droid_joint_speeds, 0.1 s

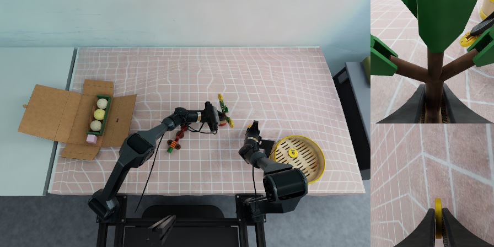R joints 11 93 -25 61 -32 49, 336 -337 46, 67 -33 -66, -67 10 -73, 5. L joints -39 141 -102 83 -38 -62, 397 -197 53, 14 -91 -40, -99 -15 -1, 13. Camera 6 -21 1016, 35 0 -94, 0 -100 0

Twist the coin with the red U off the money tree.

[0.02, 0.14, 0.02, -0.14, -0.11, 0.21, 1.00, 0.00, 0.00, 0.00, 0.00, 0.00, 0.00, 1.00]
